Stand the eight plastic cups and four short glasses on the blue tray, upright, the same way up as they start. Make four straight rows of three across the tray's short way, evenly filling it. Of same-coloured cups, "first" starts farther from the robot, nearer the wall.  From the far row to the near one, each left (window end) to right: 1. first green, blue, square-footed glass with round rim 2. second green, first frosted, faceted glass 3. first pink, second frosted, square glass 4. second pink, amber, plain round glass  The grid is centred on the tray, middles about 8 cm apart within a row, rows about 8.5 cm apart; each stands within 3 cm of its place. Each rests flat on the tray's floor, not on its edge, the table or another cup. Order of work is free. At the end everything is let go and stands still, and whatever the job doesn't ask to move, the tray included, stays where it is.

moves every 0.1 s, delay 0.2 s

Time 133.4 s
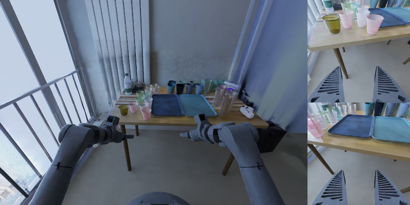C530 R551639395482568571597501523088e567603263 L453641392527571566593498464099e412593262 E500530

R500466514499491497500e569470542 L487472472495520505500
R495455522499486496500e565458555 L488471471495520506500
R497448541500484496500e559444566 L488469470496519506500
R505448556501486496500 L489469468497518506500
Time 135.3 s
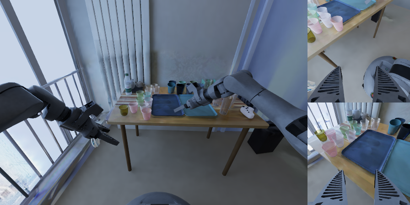C530 R542614427460571558582500557088e596568304 L447616364544582537564500423099e380553260 E500530

B520491508
B521491508
B520491508
B521491508
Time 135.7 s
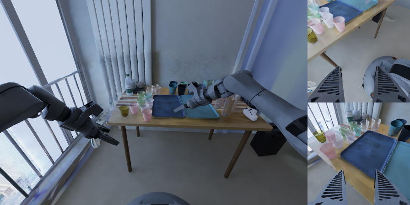C530 R544613426460571558582500557088e597567303 L448615363544582537564500423099e381552259 E500530

B521491508
B521491508
B521491508
B521491508
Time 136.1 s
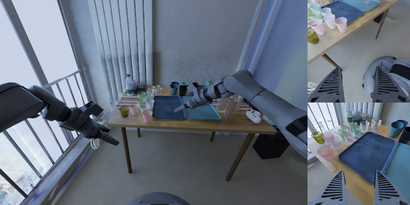C530 R544617425461571559583500556088e596571301 L448619363545582537563500423099e380556259 E500530

B520491508
B520491508
B520491508
B521491508
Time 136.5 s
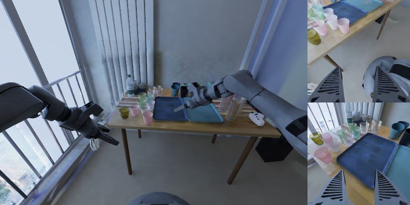C530 R545611428460571558582500558088e600565305 L450613364544582537565500424099e384550259 E500530

B521491508
B521491508
B521491508
B521491508
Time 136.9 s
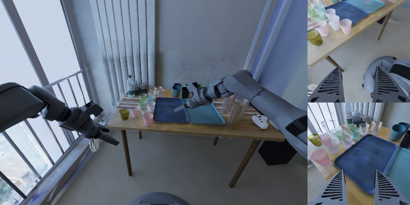C530 R545614427460571558583500557088e598567303 L449616364545582537564500423099e382553260 E500530

B520491508
B520491508
B520491508
B520491508
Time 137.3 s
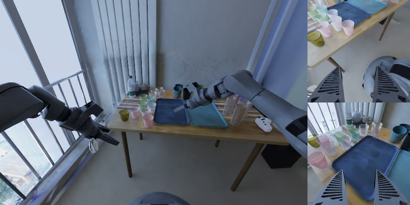C530 R540618424460571558582500557088e594572301 L445620362545582537564500423099e378557257 E500530

B521491508
B521491508
B521491508
B521491508
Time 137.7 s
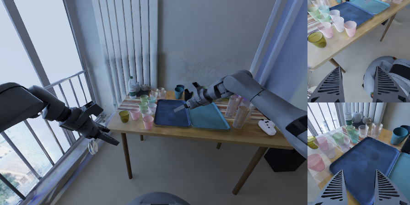C530 R546616427460571558582500557088e600570304 L451618364544582537564500423099e384555259 E500530

B521491508
B520491508
B520491508
B520491508
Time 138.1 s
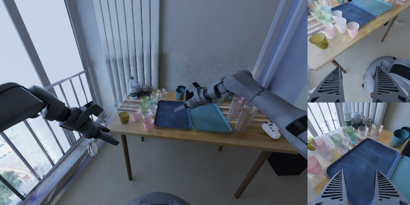C530 R544615429460571558582500557088e598568305 L449617365544582537564500423099e382554261 E500530

B520491508
B521491508
B521491508
B521491508
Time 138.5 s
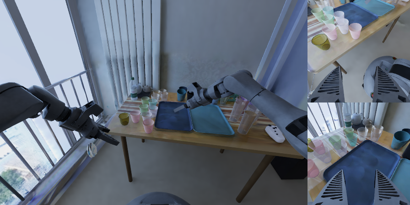C530 R541615430460571558582500557088e596568306 L446617366544582537564500424099e380554261 E500530

B521491508
B520491508
B520491508
B520491508
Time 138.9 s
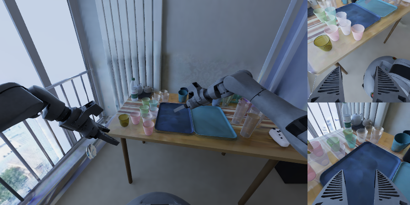C530 R544615430459571558582500558088e599568306 L449617365544582537565500424099e383554260 E500530

B520491508
B520491508
B521491508
B521491508
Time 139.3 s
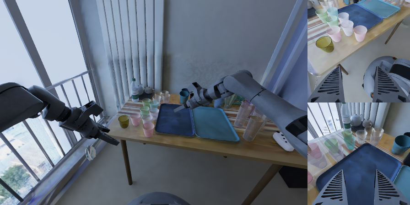C531 R544615428459571557581500559088e600568306 L450617363544582538566500425099e385554258 E500530

B521491508
B521491508
B520491508
B520491508
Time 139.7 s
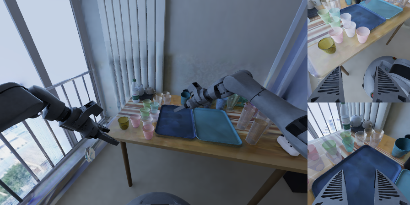C530 R543614429460571558583500556088e596568305 L448616367545582537564500423099e380553263 E500530

B520491508
B520491508
B520491508
B520491508
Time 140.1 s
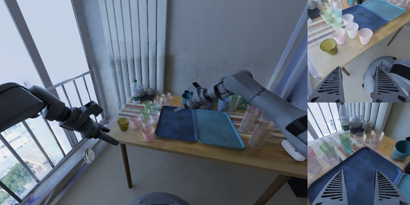C530 R544616427460571558582500557088e598569304 L449618364544582537564500424099e383555259 E500530

B520491508
B520491508
B521491508
B521491508
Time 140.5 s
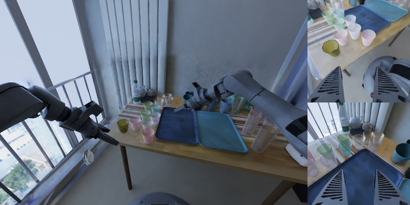C530 R543614428460571558582500557088e597567304 L448616364544582537564500423099e382553259 E500530

B521490508
B521490508
B520490508
B520491508
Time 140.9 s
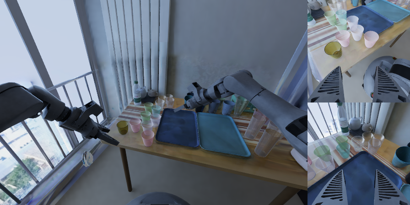C530 R544613428460571558583500556088e597567304 L448615365545582537564500423099e381552261 E500530

B520491508
B520491508
B520491508
B520491508
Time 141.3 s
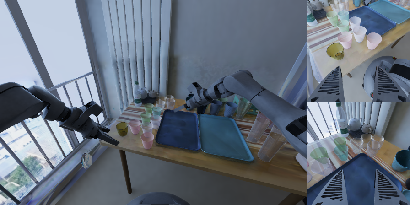C530 R542613429460571558582500557088e596566305 L447614365544582537564500424099e381552260 E500530

B520491508
B520491508
B520491508
B520491508
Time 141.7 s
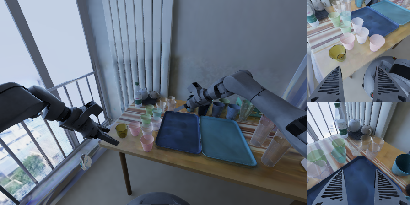C530 R543615428460571558582500557088e596569304 L447617365545582537564500423099e380554261 E500530

B520490508
B520490508
B520490508
B521491508
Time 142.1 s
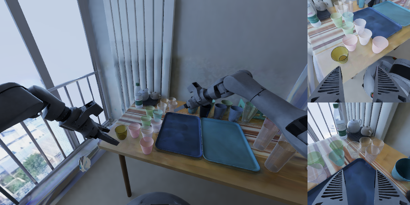C529 R543614430460571558582500557088e596567306 L448616367545582537564500423099e380553263 E500530

B521491508
B521491508
B520491508
B520491508
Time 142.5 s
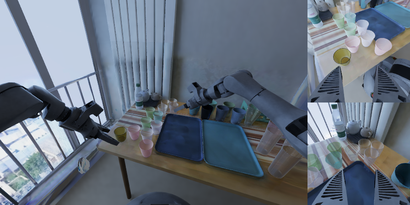C530 R543612428460571558582500557088e596566304 L447614365545582537564500423099e380551261 E500530

B520491508
B520491508
B520490508
B520490508
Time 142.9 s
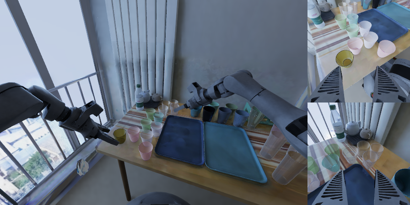C529 R542609433460571558582500557088e595563309 L446611370545582537564500423099e379549266 E500530

B520490508
B520491508
B520491508
B520491508
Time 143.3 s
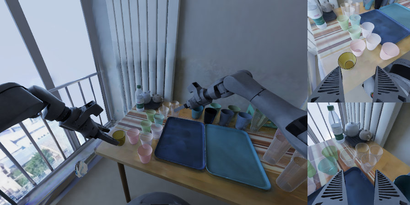C530 R544617428460571558582500557088e598570305 L449619364544582537565500424099e383556259 E500530

B520491508
B520491508
B520491508
B520490508
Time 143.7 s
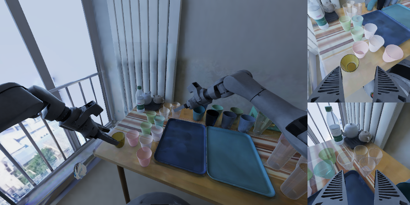C530 R547612428460571558583500556088e600566304 L452614365545582537564500423099e384551261 E500530

B520490508
B520490508
B520491508
B520491508
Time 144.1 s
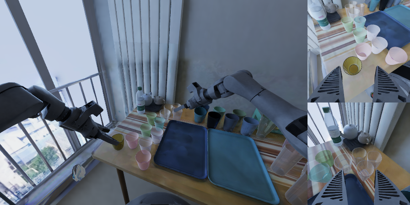C530 R546614429460571558582500557088e599568305 L450616366545582537564500423099e383553262 E500530

B520491508
B520491508
B520491508
B520491508
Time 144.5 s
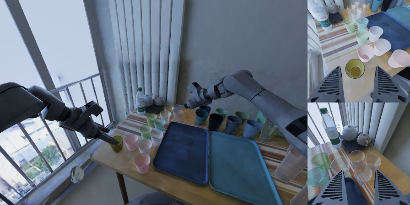C530 R547619431461571559583500556088e599572307 L451621369545582536563500422099e382558266 E500530

B520491508
B516493506
B511494504
B506496502
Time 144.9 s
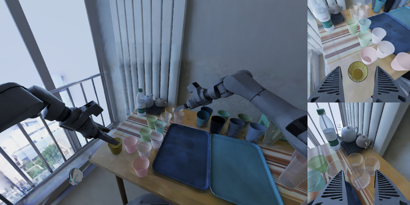C530 R543614426460571558582500557088e598568302 L448616362544582537565500424099e382553257 E500530

hold
hold
hold
hold
